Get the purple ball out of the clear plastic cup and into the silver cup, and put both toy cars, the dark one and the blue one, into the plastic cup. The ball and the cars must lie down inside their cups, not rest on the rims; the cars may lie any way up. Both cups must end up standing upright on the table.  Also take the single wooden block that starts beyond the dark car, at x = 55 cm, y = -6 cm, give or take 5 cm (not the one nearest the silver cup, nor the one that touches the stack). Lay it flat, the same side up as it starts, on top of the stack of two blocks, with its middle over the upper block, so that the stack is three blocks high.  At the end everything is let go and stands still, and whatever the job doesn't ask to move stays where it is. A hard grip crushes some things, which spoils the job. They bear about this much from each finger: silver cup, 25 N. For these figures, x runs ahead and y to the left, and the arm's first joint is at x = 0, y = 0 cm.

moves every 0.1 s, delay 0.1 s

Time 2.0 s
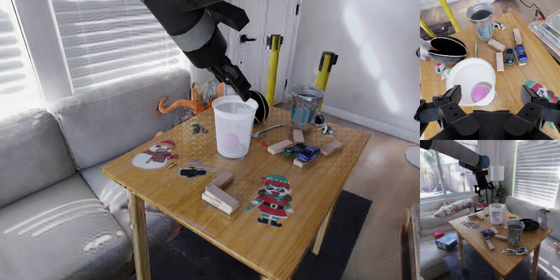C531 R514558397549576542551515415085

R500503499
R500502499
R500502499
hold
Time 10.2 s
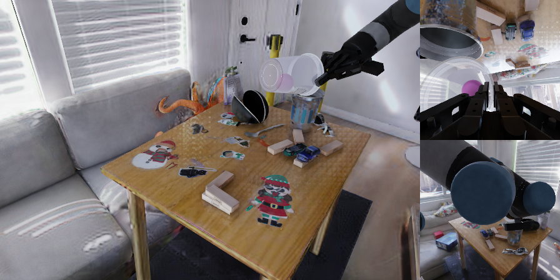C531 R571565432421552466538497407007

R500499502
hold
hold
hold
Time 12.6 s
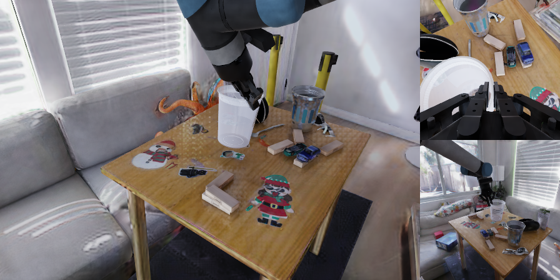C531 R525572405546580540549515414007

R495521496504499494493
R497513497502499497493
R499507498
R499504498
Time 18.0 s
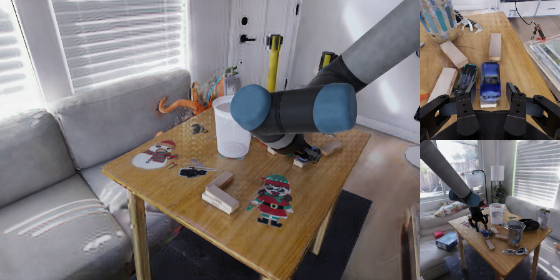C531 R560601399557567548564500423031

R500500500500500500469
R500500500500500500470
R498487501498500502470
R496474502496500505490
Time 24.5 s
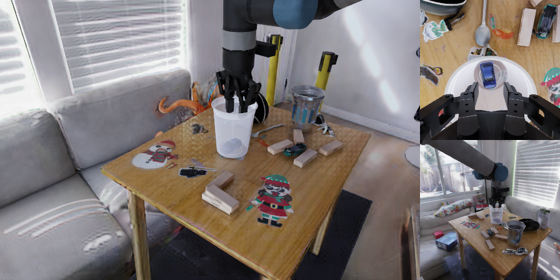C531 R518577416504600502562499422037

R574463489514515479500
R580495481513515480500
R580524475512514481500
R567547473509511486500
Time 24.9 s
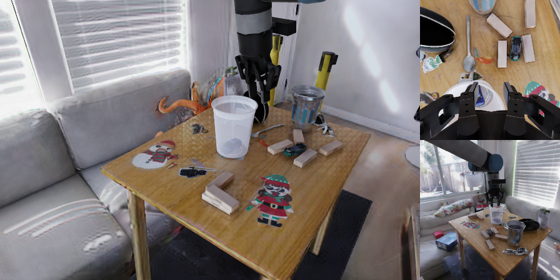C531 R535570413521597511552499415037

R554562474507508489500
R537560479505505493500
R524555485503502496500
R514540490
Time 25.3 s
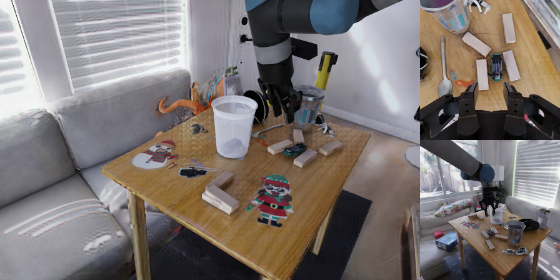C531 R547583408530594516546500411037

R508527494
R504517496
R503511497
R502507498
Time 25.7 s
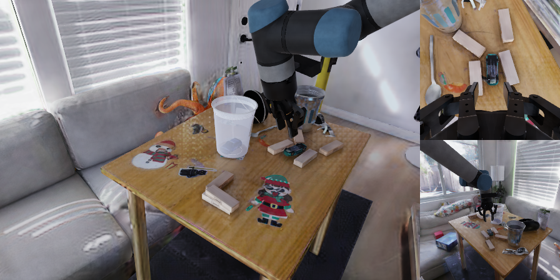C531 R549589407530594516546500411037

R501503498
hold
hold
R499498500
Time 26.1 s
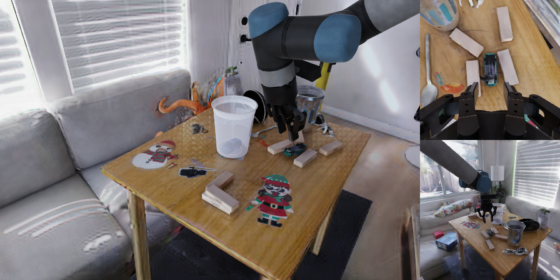C531 R550590406531594516546500411037

R499498501
R499498501
R499498501
R499498501
hold
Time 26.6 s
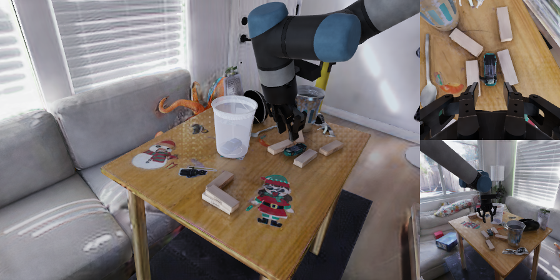C531 R550590407531594516546500411037

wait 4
R508508504
R517517509
R518527509
R517534509
R513533506
R509530503
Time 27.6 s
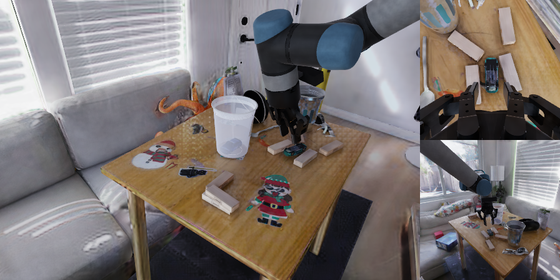C531 R553595409530594516546500411037

R506523501
R504518500
R503513500
R503509500
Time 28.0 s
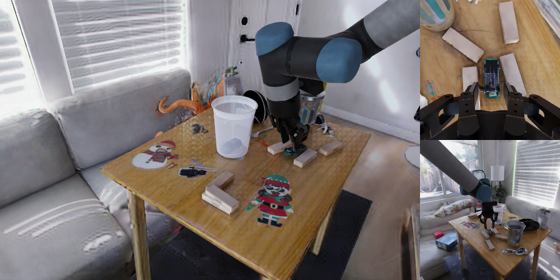C531 R554600409530594516546501411037

R503507500
R503505499
R502504499
R502502499
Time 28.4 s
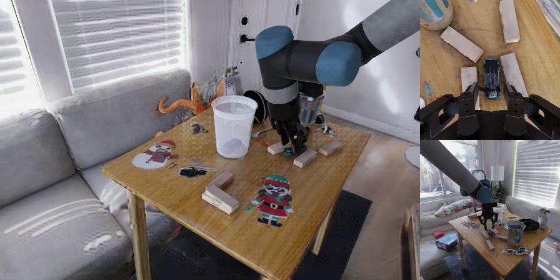C531 R554601409530594516546500411037

hold
hold
hold
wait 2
R499499500500499500463
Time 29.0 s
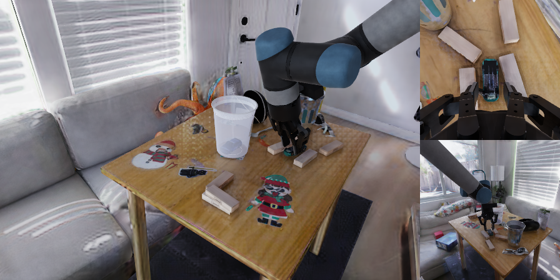C531 R554602409531594516546500411037

R499499500500499500463
R499499500500499500463
hold
R499499500500500500476
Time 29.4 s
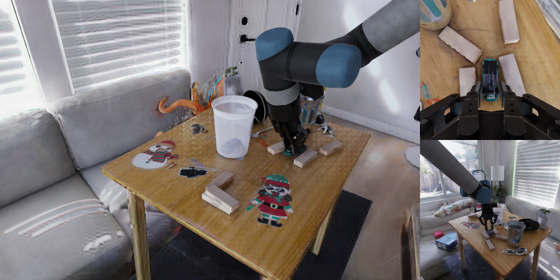C531 R554602409531594516547500412025

R499499500500500500475
R499486500499500501475
R498473501499500502490
R492451502497500507490
R487434503495500511490
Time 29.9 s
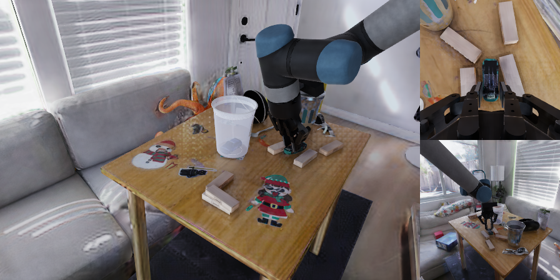C531 R554598409530594515547499412025

R477421505493501515490
R469414507492501517490
R457415508491501518490
R447417509490500519490
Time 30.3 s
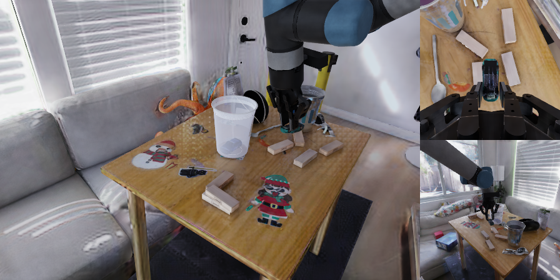C531 R548580410518598509547500412025

R435428510490500519490
R425438510490500520490
R422456510491500518490
R422472509491500517490
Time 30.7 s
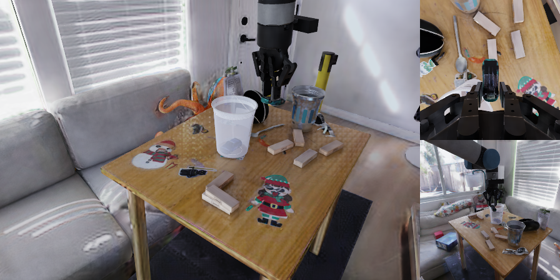C531 R532563412502600501547500412025

R434488507492500514490
R446500505493500512490
R463505503495500509490
R477506502497501506490
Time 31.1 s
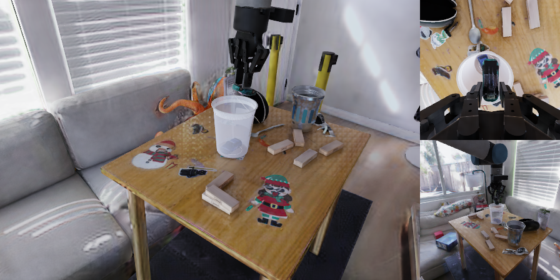C531 R517560414491599495547500412025

R487505501498501503490
R493503501
R496502501
R498502501
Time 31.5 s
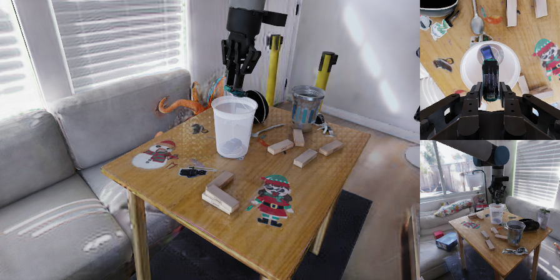C531 R514560414488599493547500412025

R499502500
hold
hold
hold
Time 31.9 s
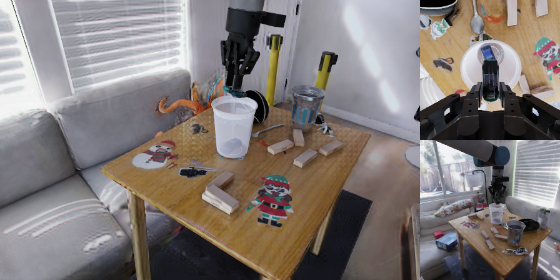C531 R514561414488599493546500411025

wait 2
R501512500
R501525501
R501539500
R502551500
R502555500
R502557500
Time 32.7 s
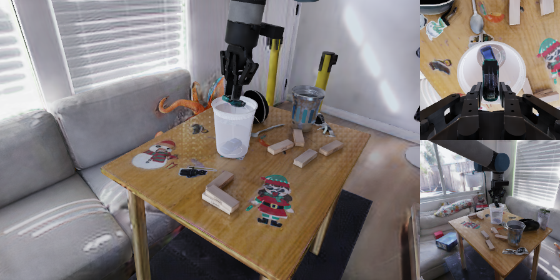C531 R513570414488599493546500411025

R502549500
R502542500
R502532500
R502524500
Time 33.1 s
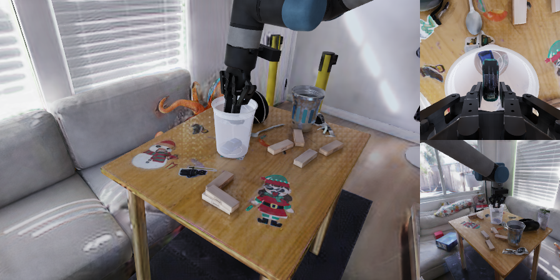C531 R513581414488599493546500411025

R502516500
R502510500
R502506500
R502503500
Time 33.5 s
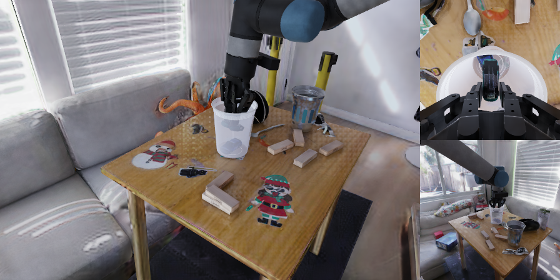C531 R514585414488599493546500411025

R501502501
hold
hold
hold
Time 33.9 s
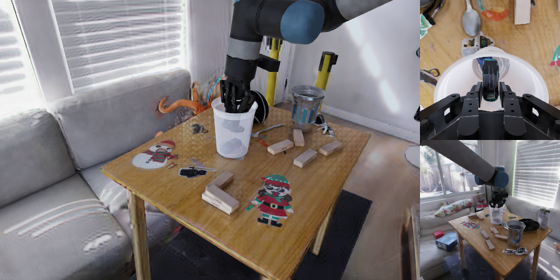C531 R514586414488599493546499411025

hold
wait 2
R500498500500500500514
R500498500500500500507
R500499500500500500507
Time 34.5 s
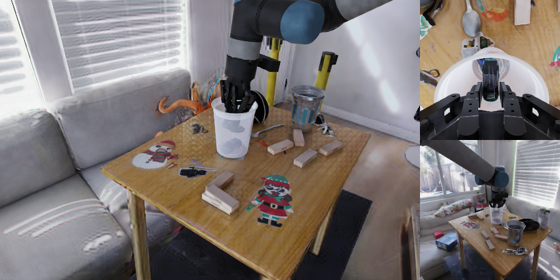C531 R514586414488599493546499411025

R500499500500500501507
hold
hold
hold
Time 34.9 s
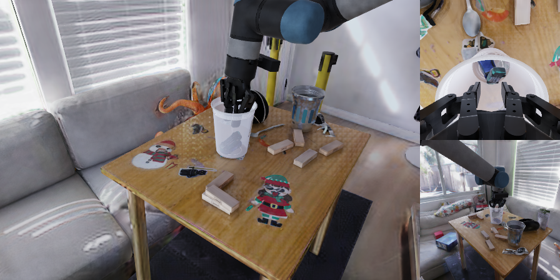C531 R514585414488599493546499411032

hold
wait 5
R501484500501499499500
R503469500
R520450501502498497500
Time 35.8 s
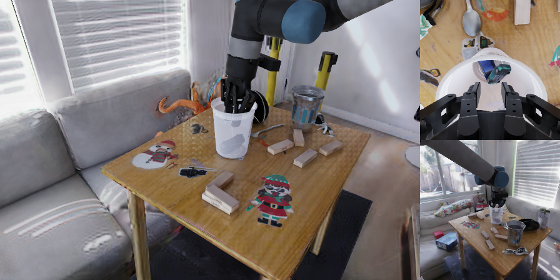C531 R514584414488599493547500412032

R536435502503497495500
R560445502504495493500
R579460503505494492500
R584497502505494492500
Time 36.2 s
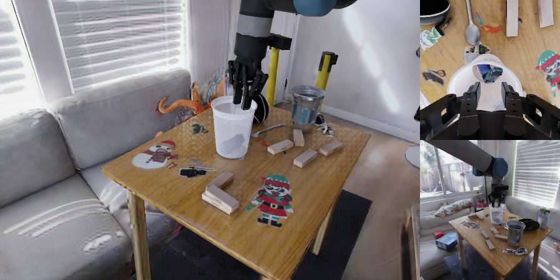C531 R524570415492600496549500413032

R582530501504494492500
R564557500503495493500
R545574499503496494500
R528571498502497496500
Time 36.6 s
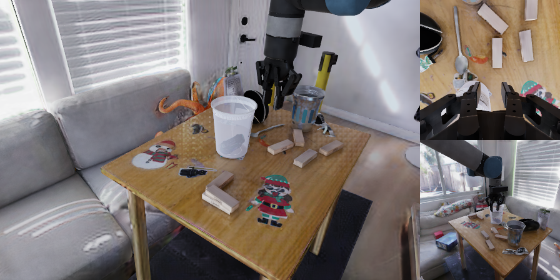C531 R542578415498600499553500415032

R515564498501498498500
R508546499
R504530499
R502517500
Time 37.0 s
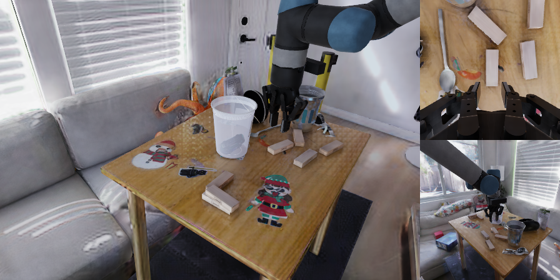C531 R546591415500600500555500416032

R501510500
R501505500
hold
hold
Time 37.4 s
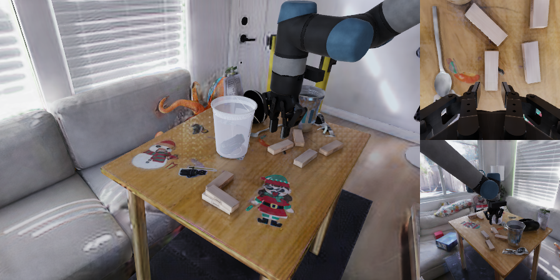C531 R546594415500600500555500416032

R500498500
R500497500
R500497500
R499497500
R499497501
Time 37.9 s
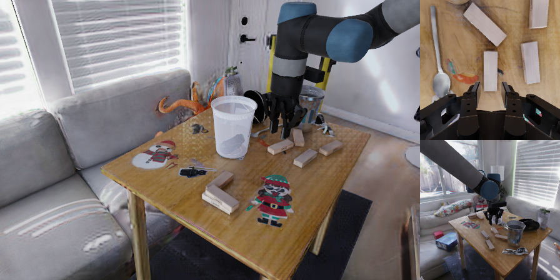C531 R546594414500600499555499416032

R499497501
R499498501
hold
hold
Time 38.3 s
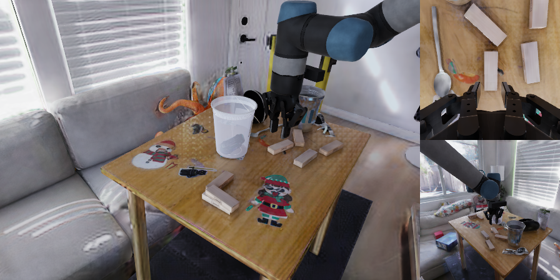C531 R546594415500600499555500416032

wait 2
R505510503500501500509
R511521506500501500509
R512529506500501500509
R511535505500500499509
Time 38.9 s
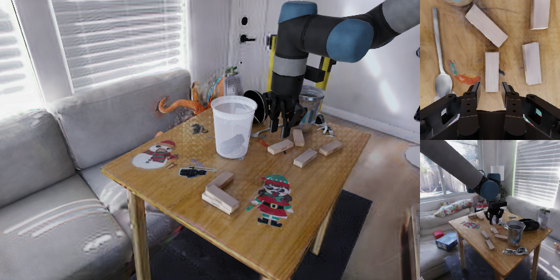C531 R547596416500600500554500416040

R508533503
R506529501
R504523500
R503518499
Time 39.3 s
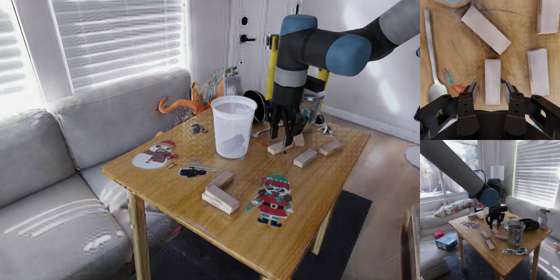C531 R548602417500600501554501416041

R503513499
R503510498
R503508498
R502506498
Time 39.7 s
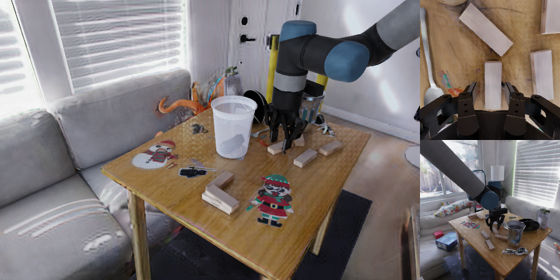C531 R548604417500600501554501416041

R502505498
R502505498
R502504498
R502503499
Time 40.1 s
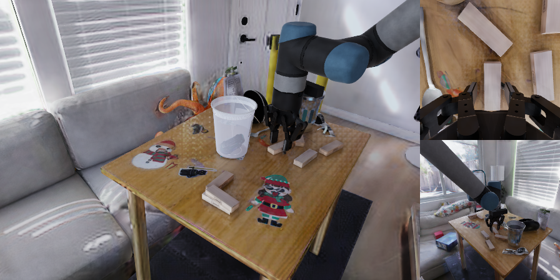C531 R549605417500600500554500416041

R501502499
hold
hold
hold
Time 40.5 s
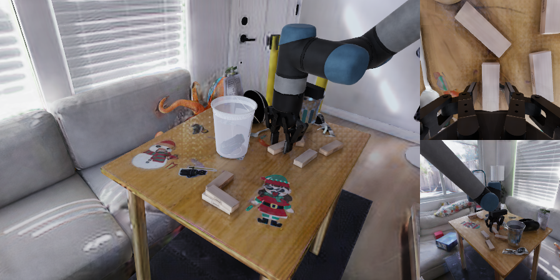C531 R549606416501600500555499416041

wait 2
R500499501500500501460
R500499501500500501460
R500499501500500501460
hold
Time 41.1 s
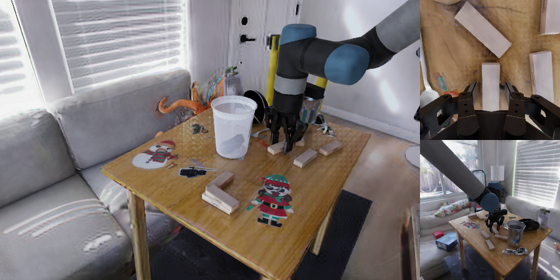C531 R549606417500600500555500416026

R500499500500500500474
R500499500500500500477
R498487495500503500477
R497475490500505500477
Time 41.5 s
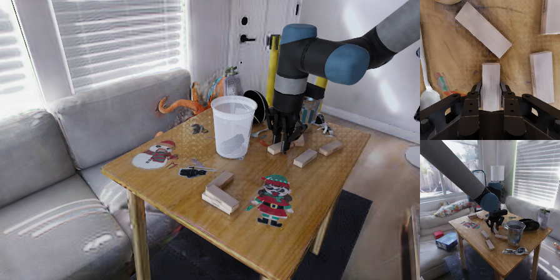C531 R549606417500600500554500416023

R489466474500518500490
R481460459500530500490
R470459444500541500490
R461460432500548500490
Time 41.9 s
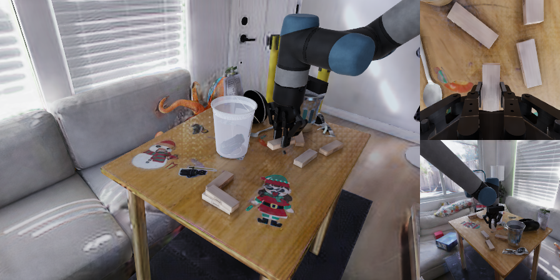C531 R546598410500600500540500408023

R451464426500552500490
R443467422500553500490
R434473423500554500490
R427477425500553500490
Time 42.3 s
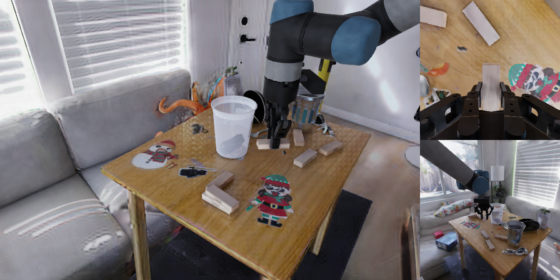C531 R535590392500600500497500400023

R420485432500552500490
R415492438500551500490
R418500450500547499490
R422506460500543499490
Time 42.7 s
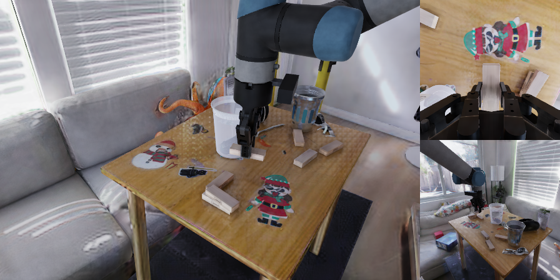C531 R516586377499600500455500411023

R435510472500535499490
R448513481500527499490
R465511488500518500490
R478509493500511500490
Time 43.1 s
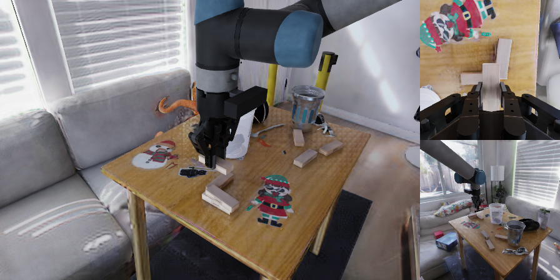C531 R501588371500600500432500427023

R488506496500506500490
R493504497
R496503498
R497502499
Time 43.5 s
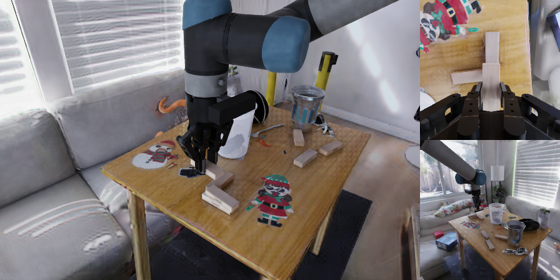C531 R498589370500600500428500430023

R498502499
hold
hold
hold
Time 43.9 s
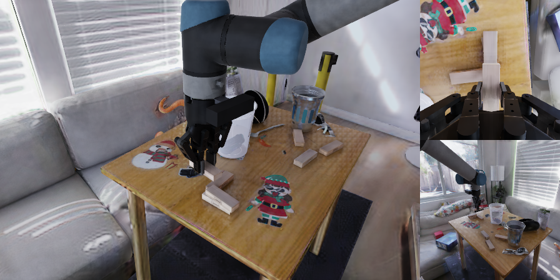C531 R498589370500600500428500431023

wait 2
R509501492
R517503483
R524509476
R529514471
R524519476
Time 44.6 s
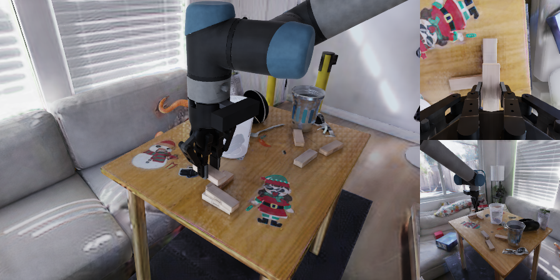C531 R501591366500600500428500430023

R519521481
R512519488
R508517493
R505513496
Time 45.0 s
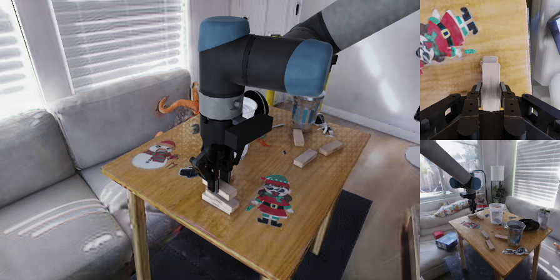C531 R505596361500600500428500430023

R503510498
R503507499
R502505499
R502504499
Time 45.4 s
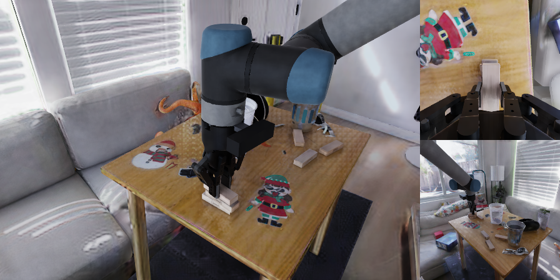C531 R506598361500600500428500430023

R502503499
R502502499
R502502499
R502501500
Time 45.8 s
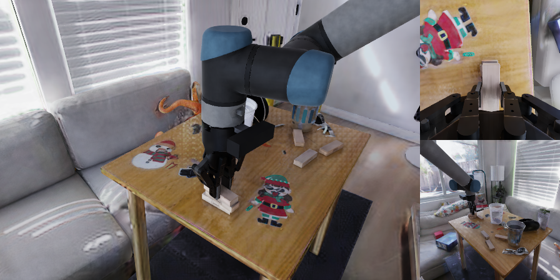C531 R506598361500600500428500430023

hold
hold
hold
hold
R500499500500500500517
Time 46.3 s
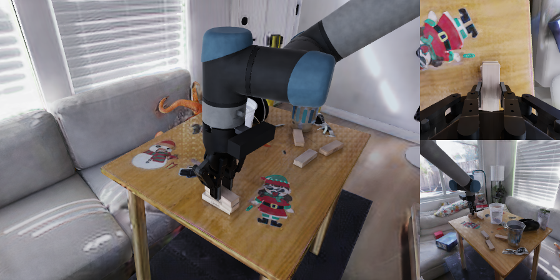C531 R506599361500600500428500430023

R500499500500500500517
R500499500500500500517
R500499500500500500517
R499486499500500500512
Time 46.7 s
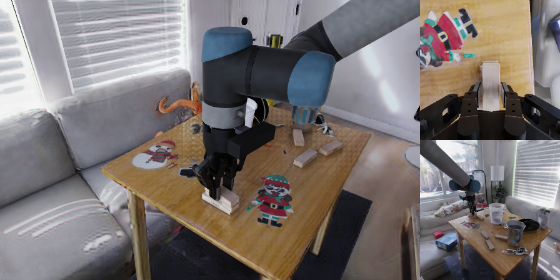C531 R506599361500600500428500430040

R499473498
R498454493
R497439488
R495432480
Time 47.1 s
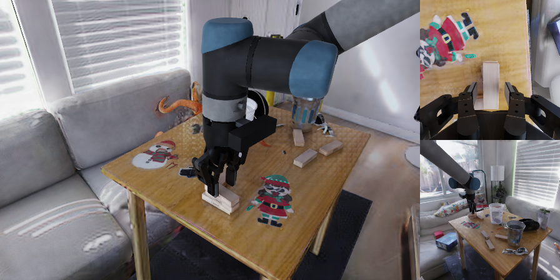C531 R507592360501600500428500430041

R494429474
R494438473
R494448474
R495464481
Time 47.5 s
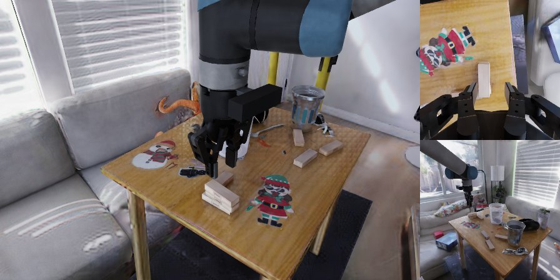C531 R506577354501600500428500430041

R496477487
R497486493
R498492496
R498495498
